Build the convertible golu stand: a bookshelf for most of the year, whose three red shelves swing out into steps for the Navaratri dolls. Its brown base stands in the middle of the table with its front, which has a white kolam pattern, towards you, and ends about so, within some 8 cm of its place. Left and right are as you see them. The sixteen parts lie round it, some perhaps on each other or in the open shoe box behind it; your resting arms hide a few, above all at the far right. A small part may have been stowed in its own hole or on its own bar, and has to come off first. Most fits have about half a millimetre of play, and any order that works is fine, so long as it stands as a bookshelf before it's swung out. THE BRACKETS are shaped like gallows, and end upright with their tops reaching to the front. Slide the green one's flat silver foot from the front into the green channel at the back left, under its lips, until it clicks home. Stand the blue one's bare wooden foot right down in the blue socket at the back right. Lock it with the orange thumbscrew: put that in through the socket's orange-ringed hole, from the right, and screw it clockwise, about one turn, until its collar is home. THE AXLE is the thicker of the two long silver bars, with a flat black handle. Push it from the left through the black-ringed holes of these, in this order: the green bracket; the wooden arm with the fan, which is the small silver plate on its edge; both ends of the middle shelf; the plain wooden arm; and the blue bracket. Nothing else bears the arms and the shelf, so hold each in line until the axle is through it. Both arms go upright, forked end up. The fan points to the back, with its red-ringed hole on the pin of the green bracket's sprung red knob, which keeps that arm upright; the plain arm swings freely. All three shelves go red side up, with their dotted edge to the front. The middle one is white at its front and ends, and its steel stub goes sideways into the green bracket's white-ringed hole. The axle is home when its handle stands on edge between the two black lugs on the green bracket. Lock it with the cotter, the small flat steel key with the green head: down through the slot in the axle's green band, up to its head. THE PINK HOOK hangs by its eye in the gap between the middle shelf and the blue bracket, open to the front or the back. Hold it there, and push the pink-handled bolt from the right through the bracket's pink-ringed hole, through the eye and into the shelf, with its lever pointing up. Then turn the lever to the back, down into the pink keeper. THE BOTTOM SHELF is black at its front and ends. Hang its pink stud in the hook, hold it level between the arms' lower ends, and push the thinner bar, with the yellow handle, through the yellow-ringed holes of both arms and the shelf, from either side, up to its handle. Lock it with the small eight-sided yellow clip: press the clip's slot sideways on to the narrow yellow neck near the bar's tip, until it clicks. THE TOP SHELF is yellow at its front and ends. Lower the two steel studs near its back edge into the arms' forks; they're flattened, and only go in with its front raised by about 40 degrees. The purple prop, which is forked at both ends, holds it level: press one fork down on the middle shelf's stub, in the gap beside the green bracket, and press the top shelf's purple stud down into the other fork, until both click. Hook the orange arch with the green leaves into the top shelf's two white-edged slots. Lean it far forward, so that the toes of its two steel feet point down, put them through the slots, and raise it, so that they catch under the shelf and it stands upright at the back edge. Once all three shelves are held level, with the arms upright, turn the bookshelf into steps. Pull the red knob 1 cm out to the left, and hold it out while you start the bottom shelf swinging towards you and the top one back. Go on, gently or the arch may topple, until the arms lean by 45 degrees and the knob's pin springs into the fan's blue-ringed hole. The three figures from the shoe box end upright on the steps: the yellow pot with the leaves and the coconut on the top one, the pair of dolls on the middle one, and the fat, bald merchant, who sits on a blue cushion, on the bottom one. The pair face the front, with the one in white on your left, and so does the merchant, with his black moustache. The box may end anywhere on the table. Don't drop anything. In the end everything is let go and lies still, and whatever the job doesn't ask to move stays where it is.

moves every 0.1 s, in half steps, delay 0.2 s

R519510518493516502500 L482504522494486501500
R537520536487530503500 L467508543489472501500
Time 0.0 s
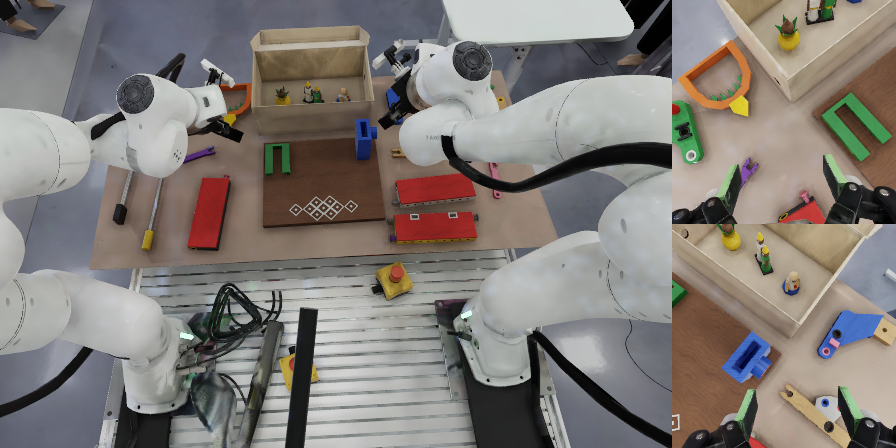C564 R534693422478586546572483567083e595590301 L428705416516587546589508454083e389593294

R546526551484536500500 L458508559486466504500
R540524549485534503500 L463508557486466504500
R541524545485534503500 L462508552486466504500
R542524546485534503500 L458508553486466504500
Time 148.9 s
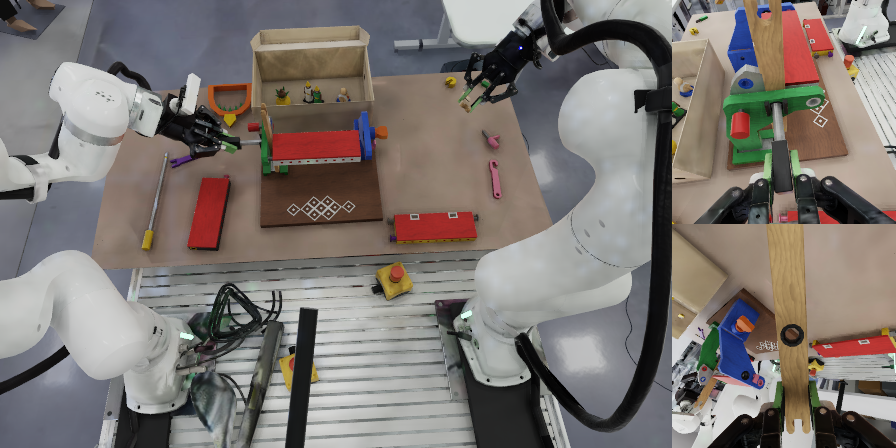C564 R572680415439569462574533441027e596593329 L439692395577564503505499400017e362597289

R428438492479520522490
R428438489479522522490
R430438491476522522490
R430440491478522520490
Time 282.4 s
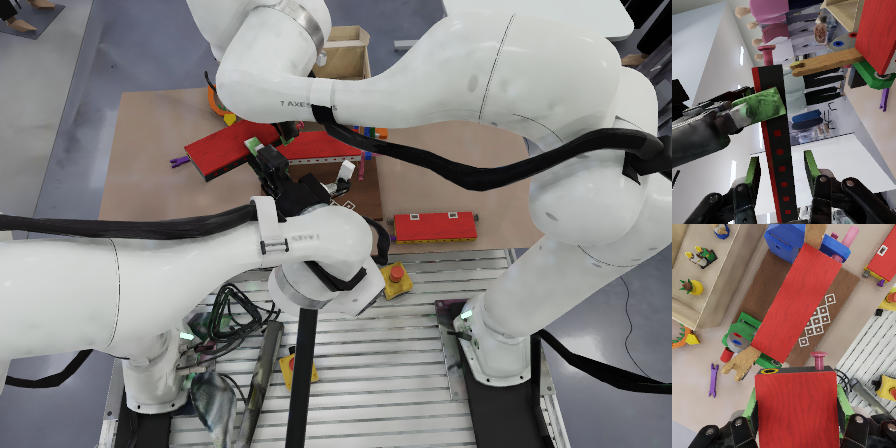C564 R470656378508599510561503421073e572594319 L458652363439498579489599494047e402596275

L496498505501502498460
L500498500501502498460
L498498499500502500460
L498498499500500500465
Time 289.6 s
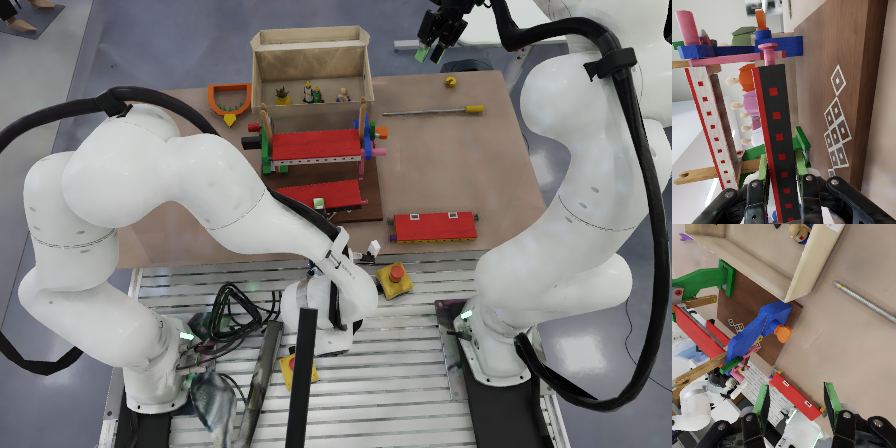C564 R553673441462585463570553549059e591602348 L488712366488510599502600491026e428613330

R539532509509488518500
R541534511509488518494
R537534512513484522494
R538532511510488519500
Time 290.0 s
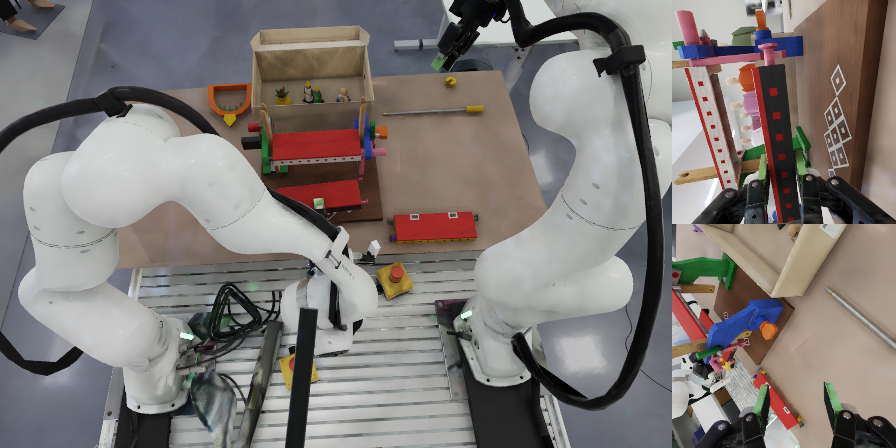C564 R562680443454582465557557559058e594602349 L488712366488510599502600491026e428613330

R545534512510488519500
R538534514514484517500
R535532511513488516500
R542534512514490517500
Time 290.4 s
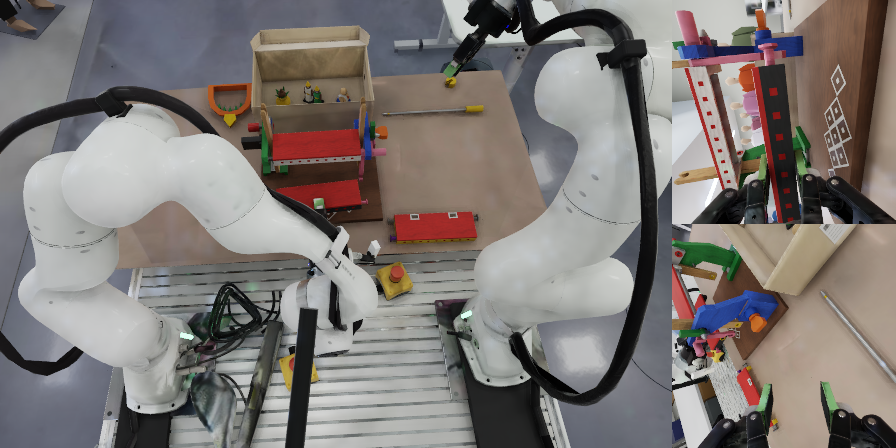C564 R570687445447578467542558570053e598604352 L488712366488510599502600491026e428613330

R542534515519486518500
R539532512515490513500
R541536511518490513495
R540536515525488513495
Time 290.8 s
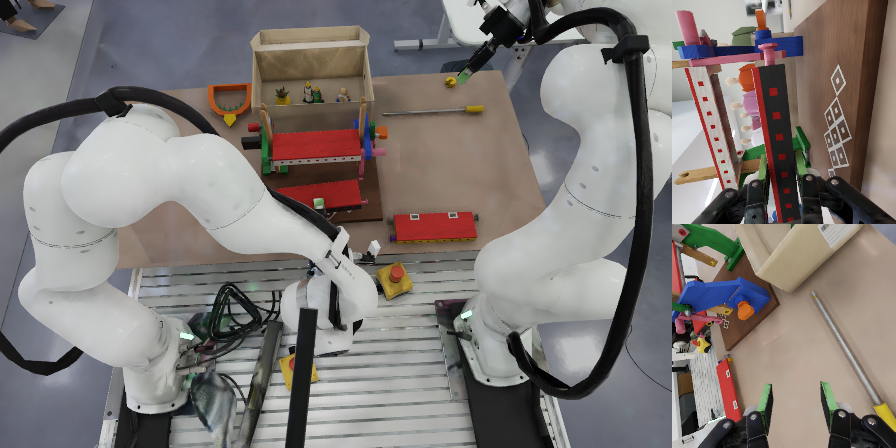C564 R579695448441575470529554579053e602607355 L488712366488510599502600491026e428613330

R536532509519492511500
R541536511519492511500
R540534515527490512500
R535530511519494511500
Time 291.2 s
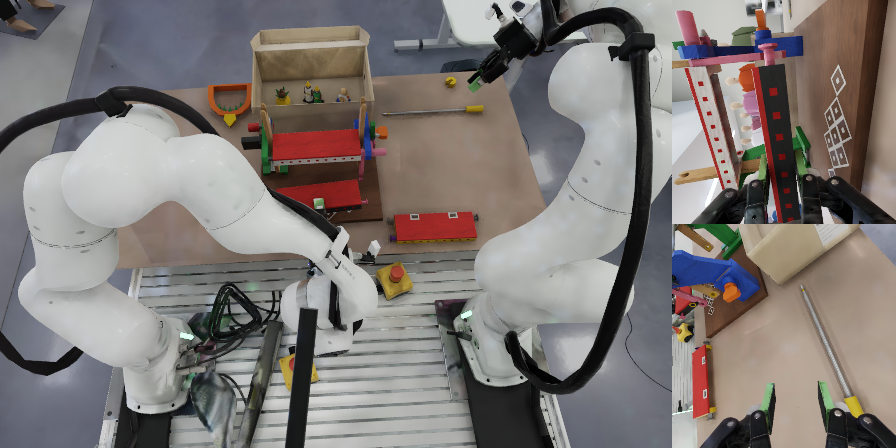C564 R588702450437574477519544588048e606609357 L488712366488510599502600491026e428613330

R540534508519492511500
R540534518525488511500
R534530515519494511500
R538530511518494513494
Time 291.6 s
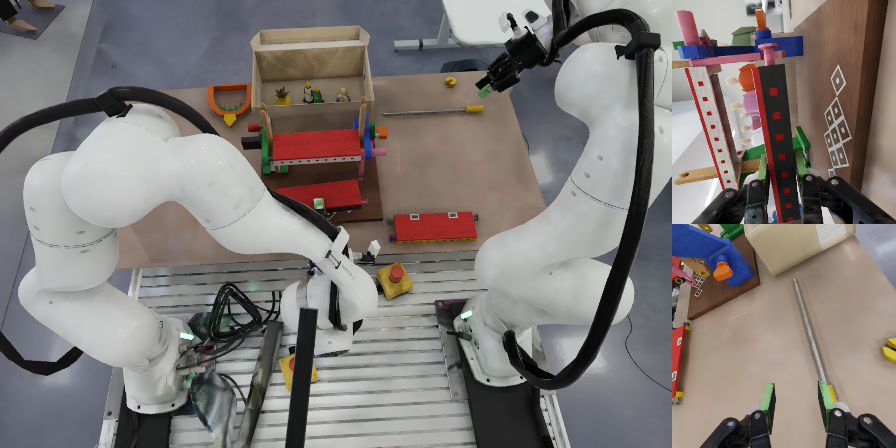C564 R596709453433572485510529595048e610611358 L488712366488510599502600491026e428613330

R533526514521490509494
R535528514521492509495
R519516508510496506500
R513510506509498505500
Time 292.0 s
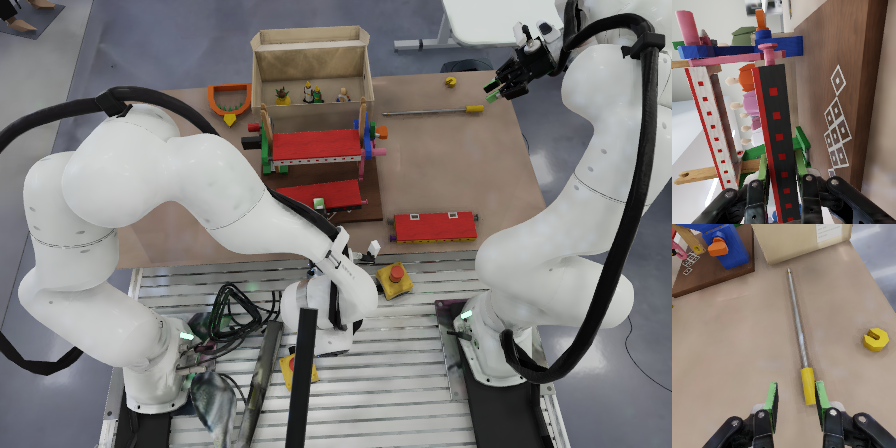C564 R604716455428569491503516599042e615615361 L488712366488510599502600491026e428613330

R511508509510496503500
R518514507510496506500
R517514504508496506500
R510506506506496505500
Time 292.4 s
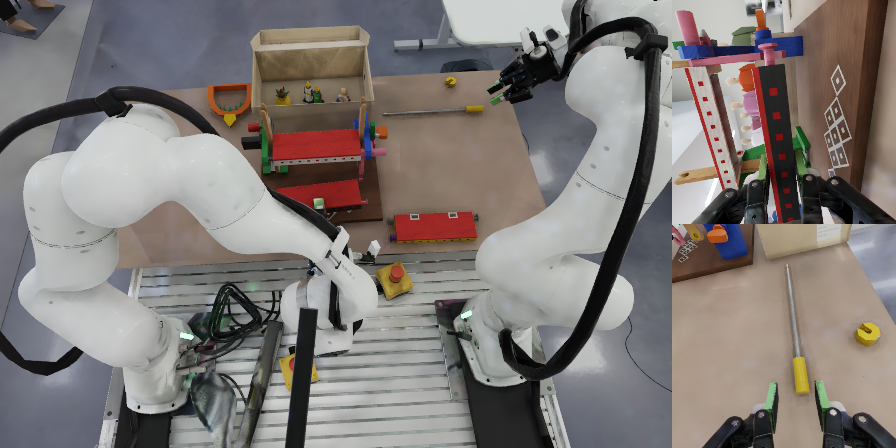C564 R608719456426567494500508600042e618617362 L488712366488510599502600491026e428613330

R508504506506498502500
R509506505506498502500
R510508503507498504500
R507506504506498505500
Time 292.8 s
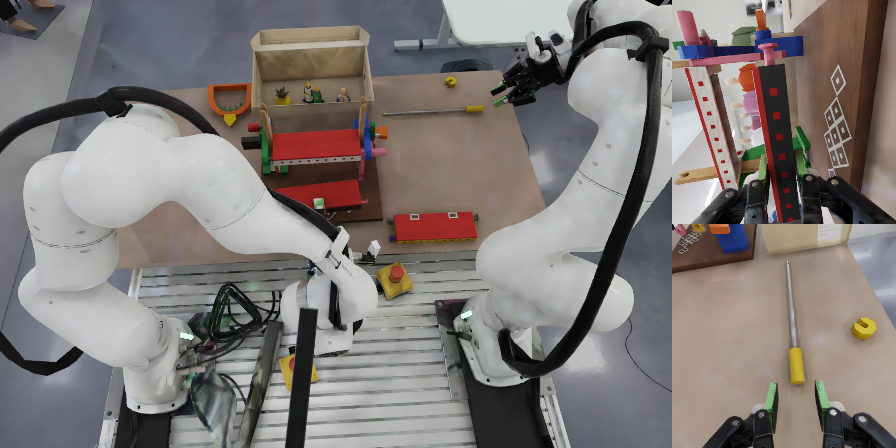C564 R611721457425566496498504600042e620620363 L488712366488510599502600491026e428613330

R502502504
hold
R497496503
hold
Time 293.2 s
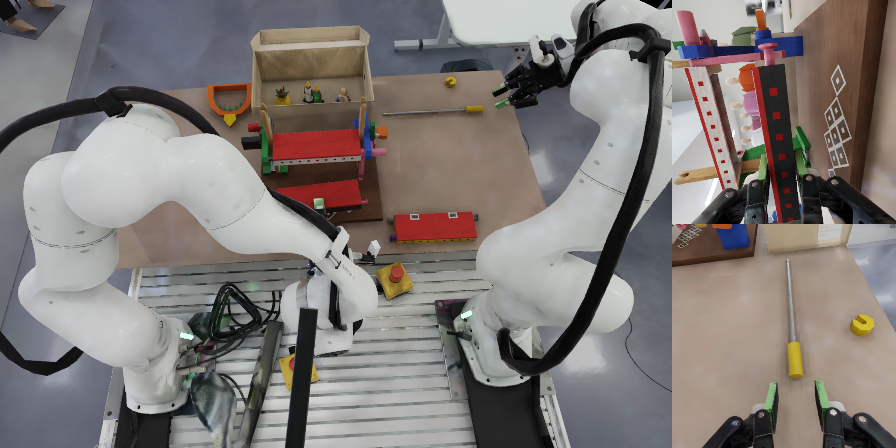C564 R612722457423564497497500600042e622621364 L488712366488510599502600491026e428613330

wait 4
R483512499
R469524497503498500500
R466528497
R473520498
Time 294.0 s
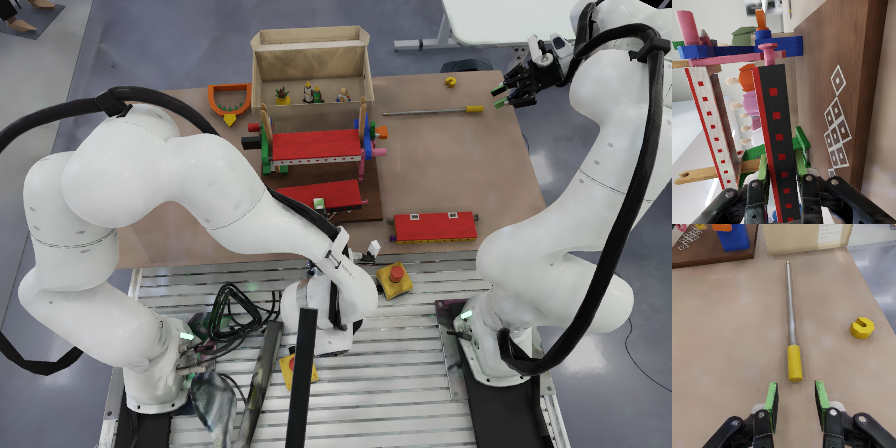C564 R610723457423564497496500600042e621621364 L488712366488510599502600491026e428613330

R481512497
R483512496500498500500
R484512497
R492506501
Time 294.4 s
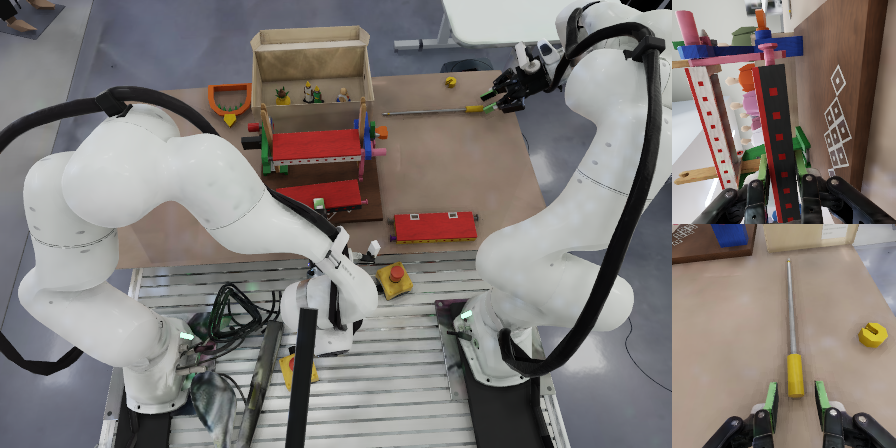C564 R605727457423564497495500600042e620621365 L488712366488510599502600491026e428613330

R494508501
R490508499
R487512500
R487512500
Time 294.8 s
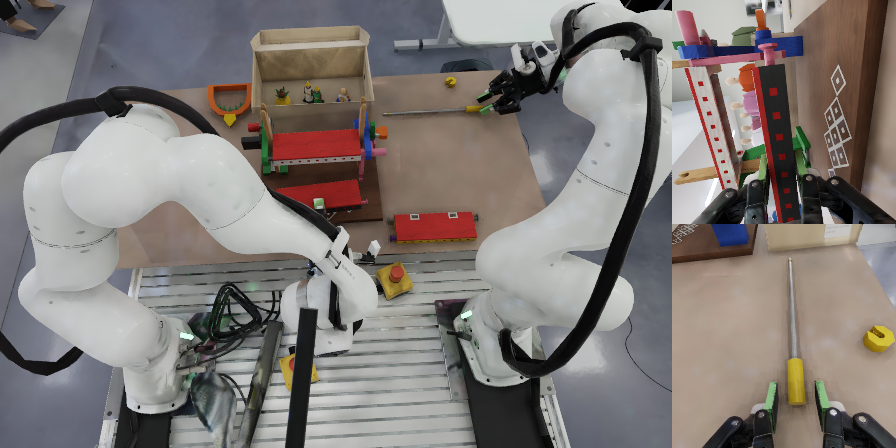C564 R603729457423564496494500600042e619621365 L488712366488510599502600491026e428613330

R493506499503500500460
R498502499503500500460
R501500498501500498461
R501498498500500500471
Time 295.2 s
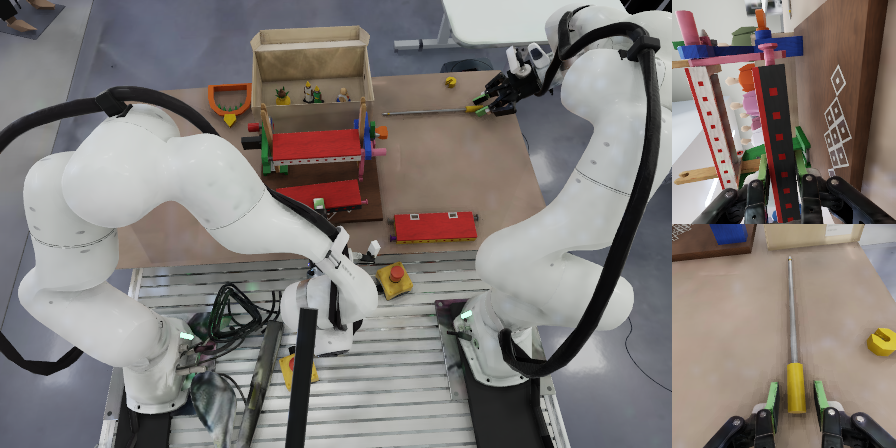C564 R601730457423564496494499600034e619622366 L488712366488510599502600491026e428613330

R500500497500500500481
R500500497500500500482
R498500499500500500482
R500500500500500500482
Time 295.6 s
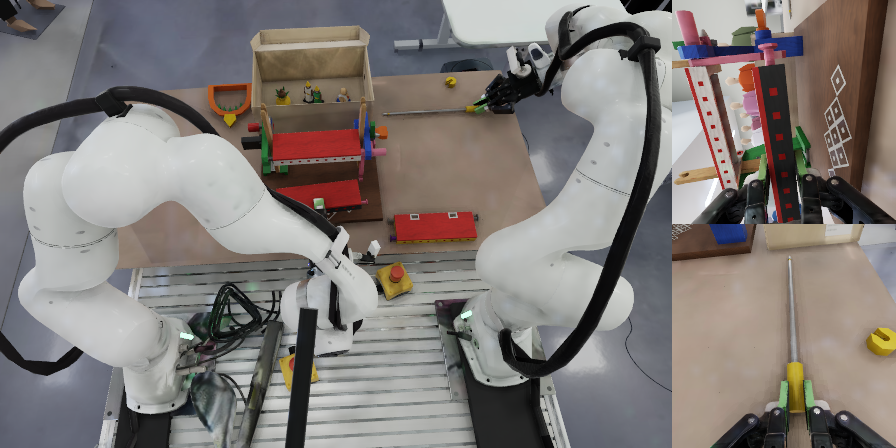C564 R601730457423564496494499600018e619621366 L488712366488510599502600491026e428613330

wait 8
R513458500
R523416501
R547414497
R559450492
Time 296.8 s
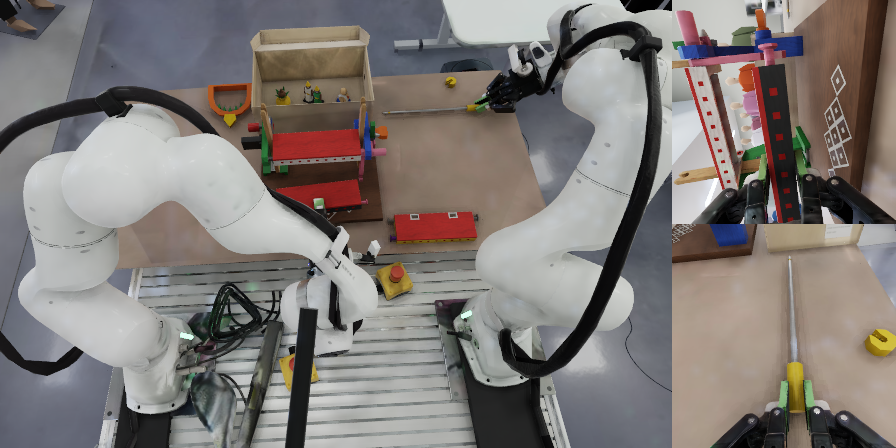C564 R602726457423564496495499600018e619621365 L488712366488510599502600491026e428613330

R562484492
R538484467
R515478442
R499488426
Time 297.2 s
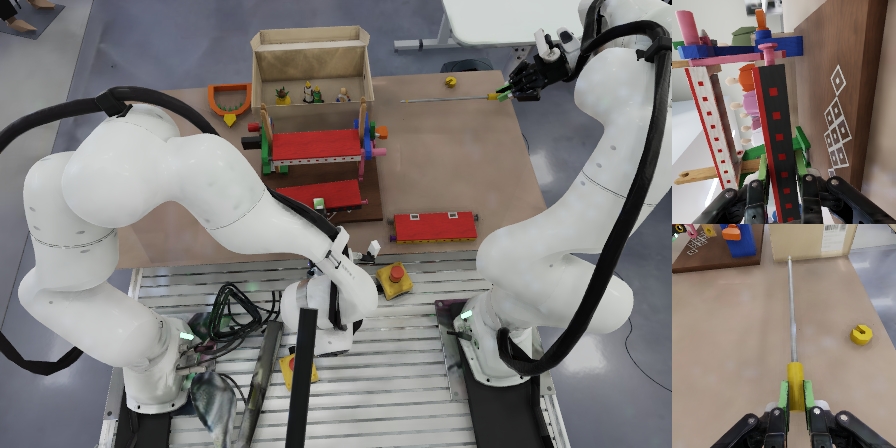C564 R614716455423564496495499600018e621617360 L488712366488510599502600491026e428613330

R491494430
R485500430
R479500428
R488498459
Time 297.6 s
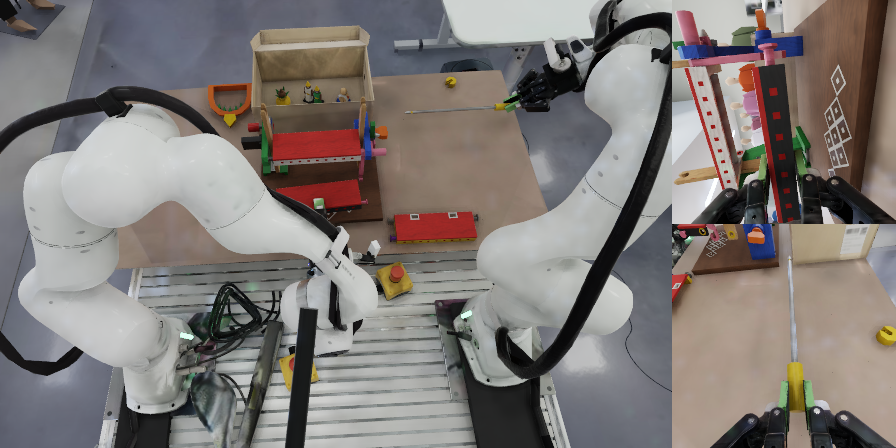C564 R614713441423563496494500600018e619610353 L488712366488510599502600491026e428613330

R486498460
R483502449
R476500425
R487494456
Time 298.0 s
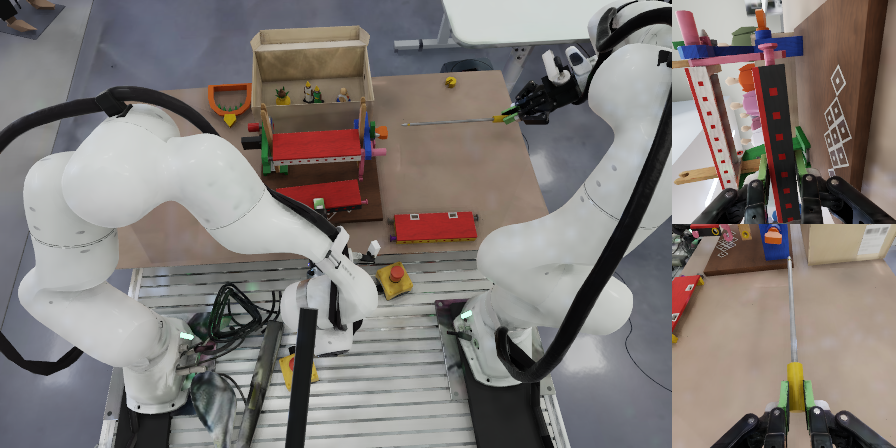C564 R611713431423564495494500600018e616604347 L488712366488510599502600491026e428613330

R485496462
R480502452
R472502427
R483496457
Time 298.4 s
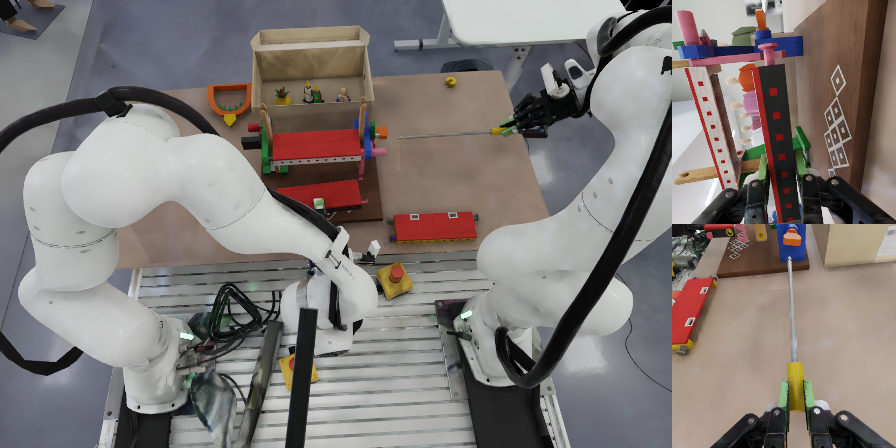C564 R607713420423564495494500600018e612599340 L488712366488510599502600491026e428613330

R473498467502500501490
R459500465
R449500449
R469496469
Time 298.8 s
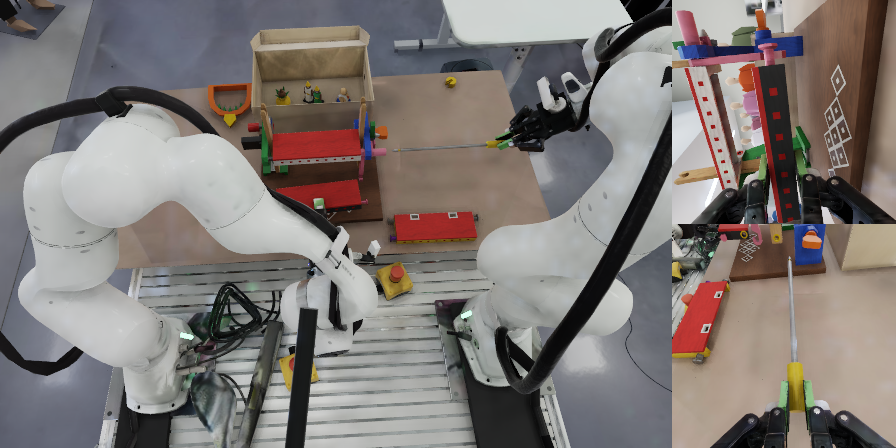C564 R602713410423563495494500600018e607596333 L488712366488510599502600491026e428613330

R472498490
R469502503
R463502500
R470498498
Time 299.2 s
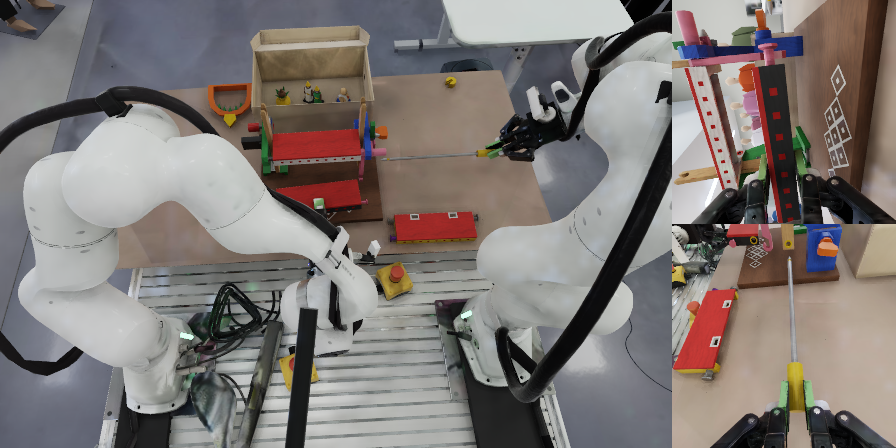C564 R595713405423563495494500600018e603593327 L488712366488510599502600491026e428613330

R478496498
R483500499
R484500500
R484498500
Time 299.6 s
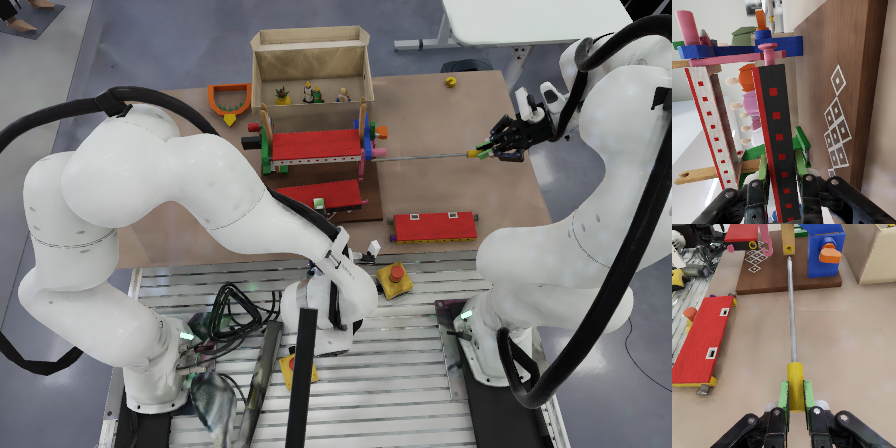C564 R590713404423563495493500600018e601593326 L488712366488510599502600491026e428613330

R484498500
R484498500
R490500499
R496498502
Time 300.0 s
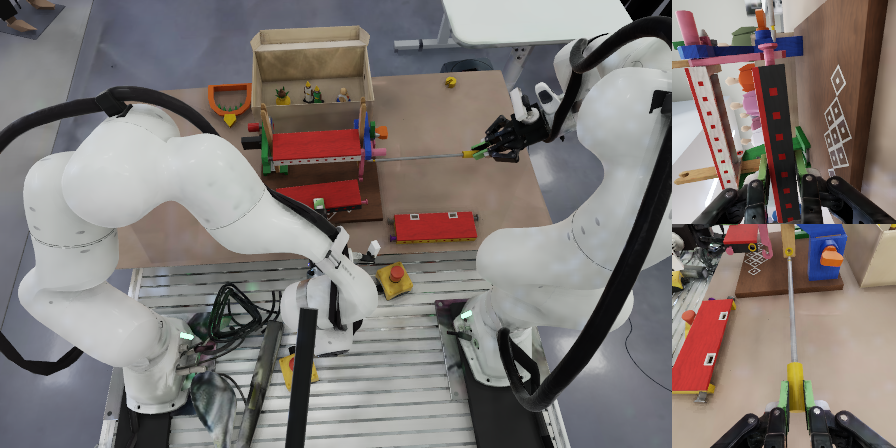C564 R587713404423563495493500600018e600592325 L488712366488510599502600491026e428613330

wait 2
L499500504
L499500510
L500500513
L500502516500500503490
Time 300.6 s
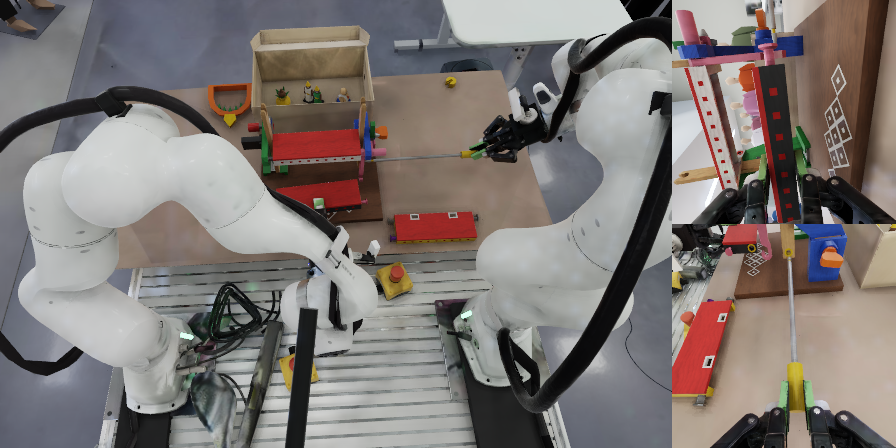C564 R586713404423563495494499600018e600592325 L487712367488510599502600491026e428613330

L500500516
L501500514
L503500513
L501500514
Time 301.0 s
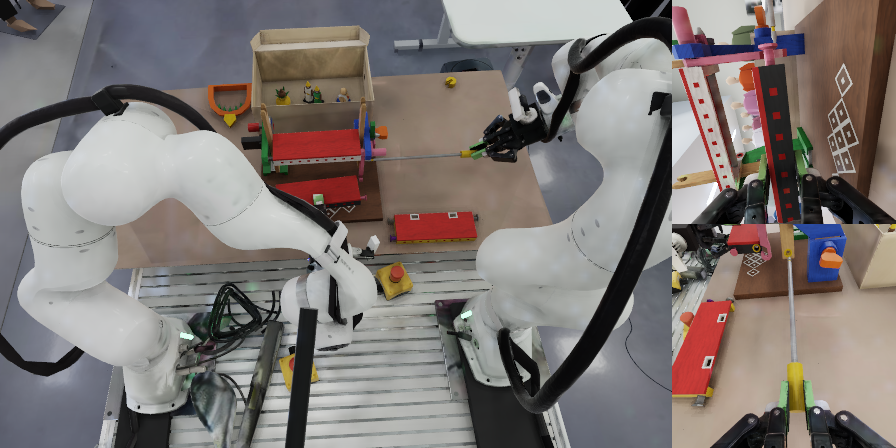C564 R586713404423563496494499600018e600592325 L487712370488509599501600491026e427613331

L500500513
L500500516
L501500514
L500502513
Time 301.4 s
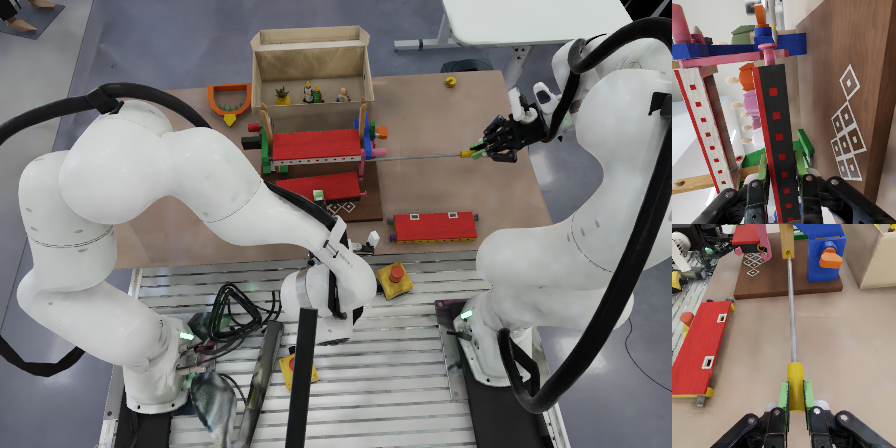C564 R586713404423563496494499600018e600592325 L487711372488509599501600491026e426612331

L500502513
L501500514
L501500514502500501490
L501500514
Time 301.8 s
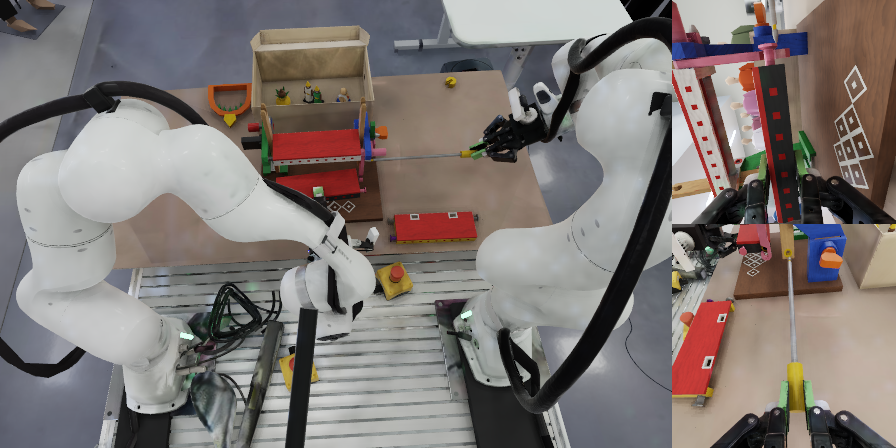C564 R586713404423563496494499600018e600592325 L487712375488509599501600491026e425612332

L500502513
L501502511
L501502514
L501500514
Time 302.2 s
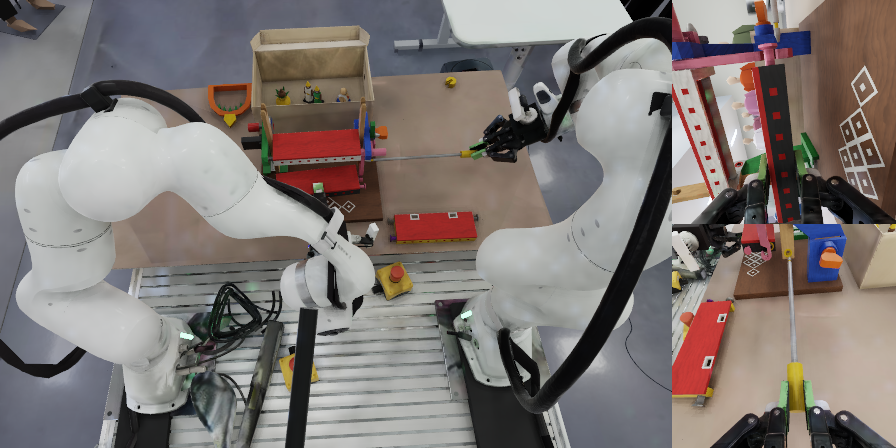C564 R586713404423563496494499600018e600592325 L487711377487509599501600491026e425612332

L501500514
L500500513
L501502514
L500502513
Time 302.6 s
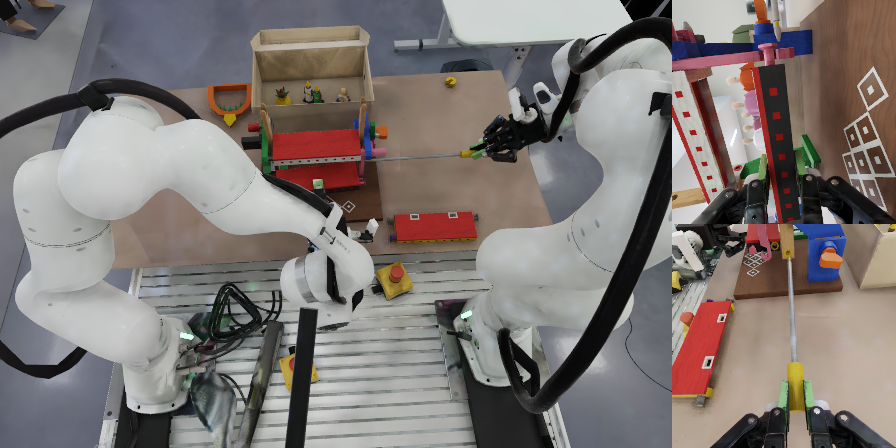C564 R586713404423563496494499600018e600592325 L487711380487509599501600491026e424612333

L505500512
L508500512
L509500511
L502502510499504502490
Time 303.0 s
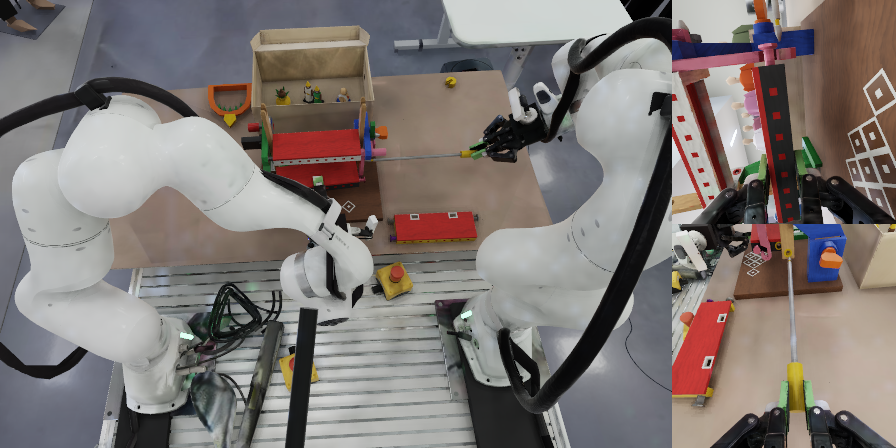C564 R586713404423563496494499600018e600592325 L487711382487509599501600491026e423612333

L498504512499508502490
L497502513500508500490
L497500513500506500490
L500500513
